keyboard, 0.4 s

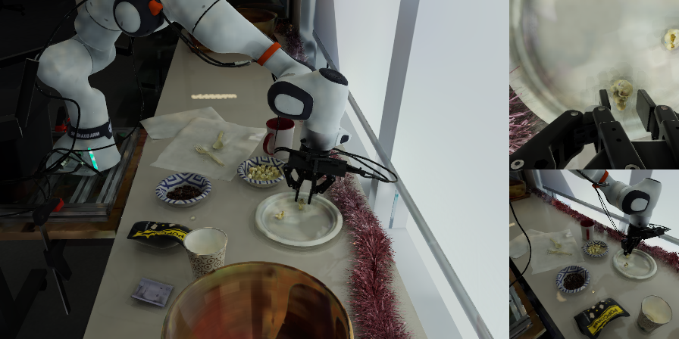R 126 704 986, -15 99 2, -98 -15 15, 30. Camera 738, 0 53 85, 100 0 0

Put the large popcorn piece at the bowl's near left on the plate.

> a5 r18 w7 e1 x1
